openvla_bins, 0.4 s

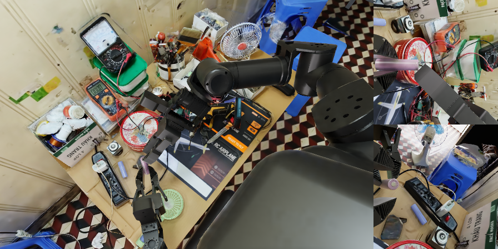R -125 99 713, -61 70 37, -9 -53 84, 40. L -131 154 733, -21 -71 67, 97 -20 9, 18. Camera 856, 0 -39 -92

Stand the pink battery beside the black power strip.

124 134 130 128 128 128 111 128 128 128 128 128 128 0
